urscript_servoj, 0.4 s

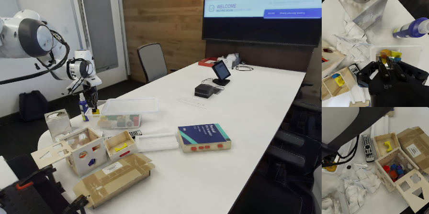R joints 35 66 1 -65 -2 132 85, 616 443 125, 0 1 -100, 77 64 1, 23. Camera 81 -511 643, 69 57 -45, 63 -78 -3
servoj([0.6125, 1.1484, 0.0102, -1.1406, -0.0281, 2.2981, 1.4885])
rq_move(188)

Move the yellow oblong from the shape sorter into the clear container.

servoj([0.6142, 1.3135, 0.0096, -0.9552, -0.0281, 2.2966, 1.4883])
rq_move(255)
